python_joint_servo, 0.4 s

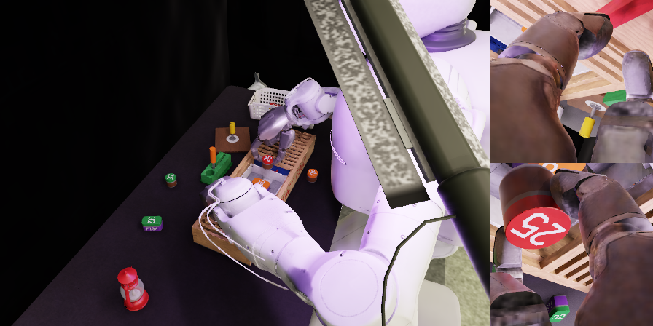R joints 22 -25 47 120 -132 51 -39, 346 -21 103, -1 11 -99, -100 -6 0, 31, tips -48 -75 199, -46 -115 200, -26 -77 96, -5 -81 91, 14 -87 80. L joints 22 -71 49 115 -108 13 0, 358 188 104, -7 -36 -93, 98 -18 0, 16, tips -40 83 193, -39 105 192, -22 72 103, -2 75 100, 16 82 88. Camera 82 756 804, 30 -69 -66, -91 -40 1
right.servo_j([0.377, -0.429, 0.823, 2.100, -2.312, 0.882, -0.689])
right.gripper.move(0.031)
right.move_thumb(-0.048, -0.075, 0.199)
right.move_index(-0.046, -0.115, 0.200)
right.move_middle(-0.026, -0.077, 0.096)
right.move_ring(-0.005, -0.081, 0.091)
right.move_little(0.014, -0.087, 0.080)
left.servo_j([0.380, -1.242, 0.859, 1.999, -1.893, 0.220, 0.006])
left.gripper.move(0.016)
left.move_thumb(-0.040, 0.083, 0.193)
left.move_index(-0.039, 0.105, 0.192)
left.move_middle(-0.022, 0.072, 0.103)
left.move_ring(-0.002, 0.075, 0.100)
left.move_little(0.016, 0.082, 0.088)

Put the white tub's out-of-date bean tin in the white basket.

right.servo_j([0.421, -0.549, 0.880, 2.155, -2.205, 0.913, -0.656])
right.gripper.move(0.011)
left.gripper.move(0.018)
left.move_thumb(-0.040, 0.084, 0.193)
left.move_index(-0.039, 0.104, 0.192)
